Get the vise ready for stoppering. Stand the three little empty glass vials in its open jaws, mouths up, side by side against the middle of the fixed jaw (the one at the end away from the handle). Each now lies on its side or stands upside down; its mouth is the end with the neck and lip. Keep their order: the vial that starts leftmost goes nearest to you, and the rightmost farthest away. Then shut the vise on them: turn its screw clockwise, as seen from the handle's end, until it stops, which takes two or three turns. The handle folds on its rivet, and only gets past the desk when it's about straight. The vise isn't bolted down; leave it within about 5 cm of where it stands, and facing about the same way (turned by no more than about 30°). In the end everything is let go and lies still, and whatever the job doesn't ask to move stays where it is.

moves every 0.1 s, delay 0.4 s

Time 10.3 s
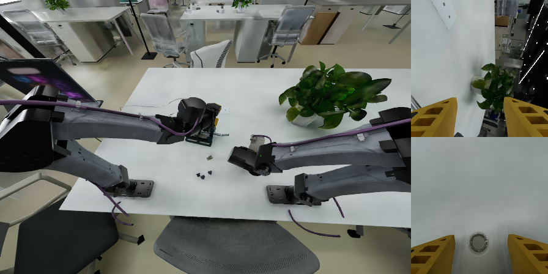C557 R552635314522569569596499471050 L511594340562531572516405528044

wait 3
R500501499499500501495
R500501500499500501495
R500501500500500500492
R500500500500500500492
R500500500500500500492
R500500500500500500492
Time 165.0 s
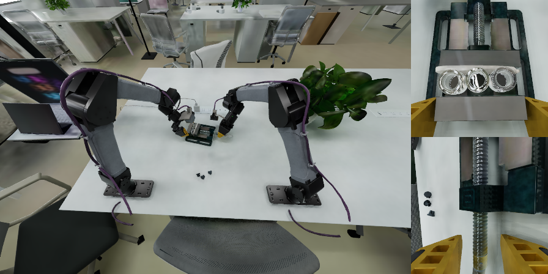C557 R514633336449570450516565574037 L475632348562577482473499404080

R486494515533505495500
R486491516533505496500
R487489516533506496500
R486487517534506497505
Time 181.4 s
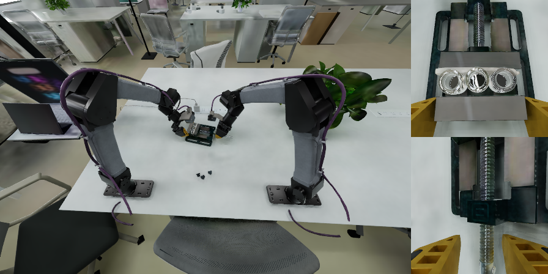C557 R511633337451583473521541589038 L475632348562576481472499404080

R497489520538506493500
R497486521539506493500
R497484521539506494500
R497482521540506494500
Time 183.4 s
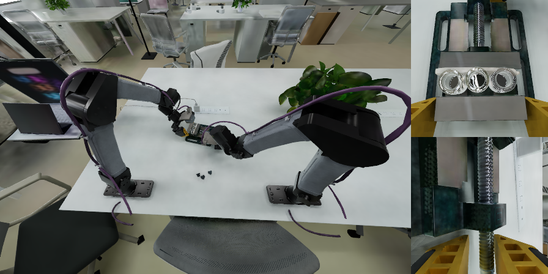C557 R512634342480557580515422560013 L475632348562576481472499404080

R502475507506507508495
R499468512500507513490
R497469511492506514490
R495469511487505516490
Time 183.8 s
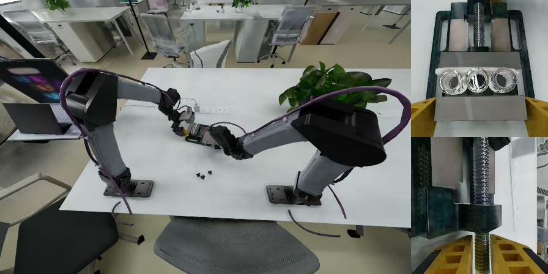C557 R512634342480556580514421559013 L475632348562576481472499404080

R495473511485505515490
R495477511485504513490
R495480511486504512490
R495484511486504510490
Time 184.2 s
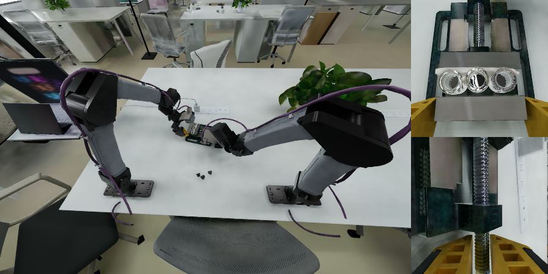C557 R512634341478567571517431571013 L475632348562576481472499404080

R495485511486504510490
R495487511486503509490
R495488511486503508490
R496489510485502508490
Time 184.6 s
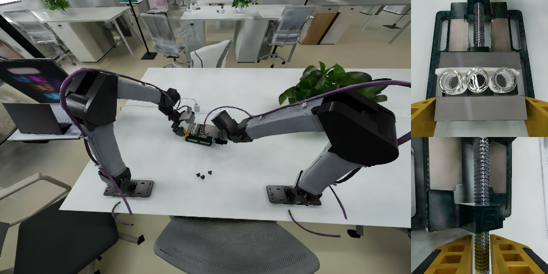C557 R512635340472582550521455587013 L475632348562576481472499404080

R496490509485501507490
R496491509485500507490
R497492508485499506490
R497493507485499506490
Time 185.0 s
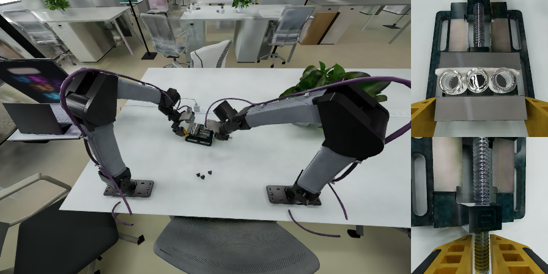C557 R511635340466590527524481595013 L475632348562576481472499404080

R498494506485499506490
R499495505485499505490
R500495504484498505490
R500496503483498505490
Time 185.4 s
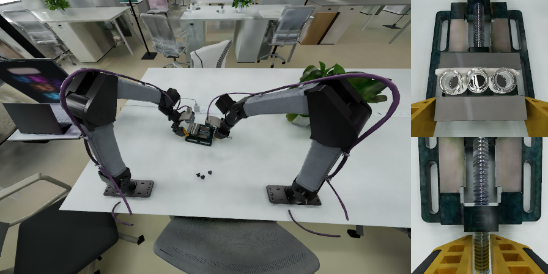C557 R511635339460592502524508597013 L475632348562576481472499404080

R501496502483498505490
R501496501483498505490
R502497500482498505490
R502497499482498505490
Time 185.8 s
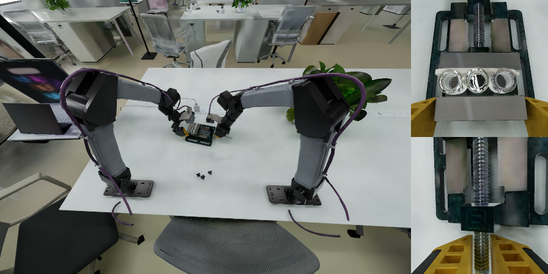C557 R511635338454587479523534591013 L475632348562576481472499404080

R502496499481498505490
R503497499481498505490
R503497498480498505490
R503496497480498504490
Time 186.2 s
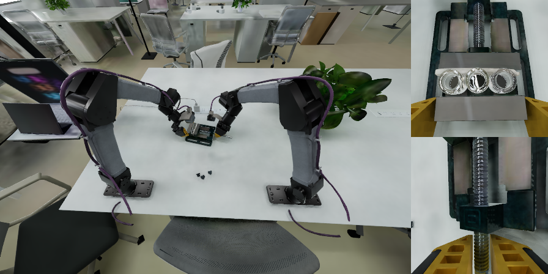C557 R511635337449575459520557580013 L475632348562576481472499404080

R503497497487498502490
R503498497494498501490
R503498498
R503499498
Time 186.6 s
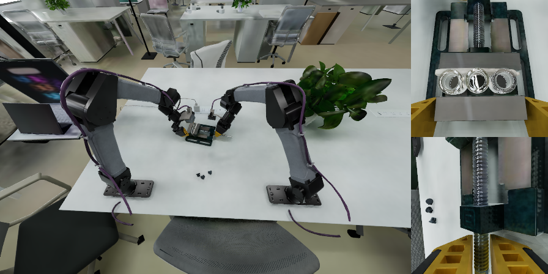C557 R511634337445560442516576563013 L475632348562576482473499404080

R503499498
R503499498
R503499498
R503499498
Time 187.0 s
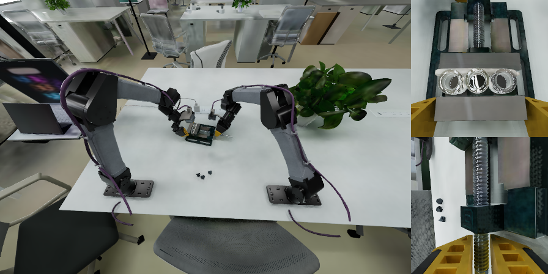C557 R511634337444556439515579559013 L475632348562576482473499404080

R503499498
R503499498
R503499498
R503499498
R503499498
R503499498500499499515
R503499498500499499515
R503499498500499499512
R500501496
R497501493
R496502493
